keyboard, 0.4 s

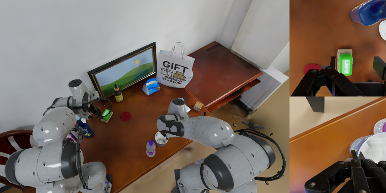R 129 1095 417, -11 97 -22, -98 -13 -12, 6. L -383 1003 554, 0 100 0, -92 -1 39, 70. Camera 1222, -2 82 57, 100 3 0

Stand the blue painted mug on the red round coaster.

R> a2 w1 x6 L> x1
